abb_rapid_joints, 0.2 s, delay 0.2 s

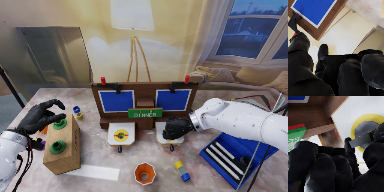R joints -14 -55 -26 -59 -102 -2 -59, 500 -117 84, 33 5 -94, 13 -99 -1, 35, tips -21 -125 182, -13 -170 182, -18 -134 104, -4 -136 98, 14 -135 95. L joints 114 -52 -106 -109 11 -10 1, 452 306 272, 41 -91 2, 91 41 0, 24, tips 11 137 194, 11 171 182, 1 131 108, 14 131 99, 30 132 94. Camera 84 -9 723, 71 2 -70, 3 -100 0
T_ROB_R: MoveAbsJ [-14.5,-54.9,-25.6,-59.4,-102.4,-1.7,-58.6], vmax, fine, tool0;
T_ROB_R: g_MoveTo 34.9;
T_ROB_R: Set_thumb [-21.0,-124.6,181.7];
T_ROB_R: Set_index [-12.8,-170.2,182.0];
T_ROB_R: Set_middle [-17.9,-134.0,104.1];
T_ROB_R: Set_ring [-4.0,-136.0,97.9];
T_ROB_R: Set_little [13.6,-134.6,95.2];
T_ROB_L: MoveAbsJ [114.4,-51.6,-106.0,-109.0,11.2,-10.2,1.0], vmax, fine, tool0;
T_ROB_L: g_MoveTo 23.7;
T_ROB_L: Set_thumb [11.2,137.1,193.5];
T_ROB_L: Set_index [11.3,170.9,181.9];
T_ROB_L: Set_middle [0.8,130.6,108.2];
T_ROB_L: Set_ring [13.9,130.9,98.7];
T_ROB_L: Set_little [30.2,131.5,93.9];

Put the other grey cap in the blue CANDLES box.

T_ROB_R: MoveAbsJ [-14.1,-53.8,-25.3,-61.6,-101.6,-2.8,-56.0], vmax, fine, tool0;
T_ROB_R: g_MoveTo 0.0;
T_ROB_R: Set_thumb [-21.4,-124.8,181.6];
T_ROB_L: g_MoveTo 25.2;
T_ROB_L: Set_thumb [11.9,136.5,193.5];
T_ROB_L: Set_index [11.6,170.3,181.5];
